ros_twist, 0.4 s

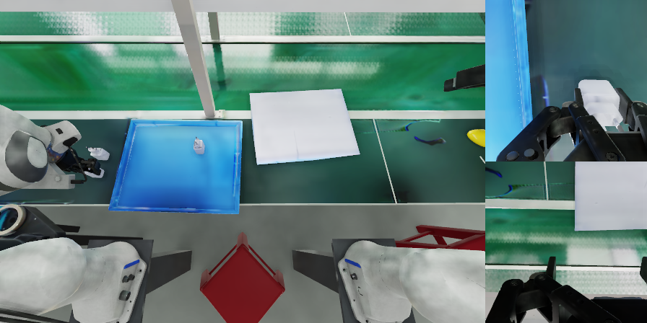R 346 -431 399, 47 1 -88, -2 100 0, 88. L 293 513 44, -1 0 -100, 2 100 0, 39. Camera 71 3 713, 36 -1 -93, 0 -100 0

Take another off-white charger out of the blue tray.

right_twist: {linear: {x: 0.000, y: 0.000, z: 0.000}, angular: {x: 0.00, y: 0.00, z: 0.00}}
right_gripper: {position: 0.088}
left_twist: {linear: {x: 0.000, y: -0.001, z: 0.000}, angular: {x: 0.00, y: 0.00, z: 0.00}}
left_gripper: {position: 0.000}
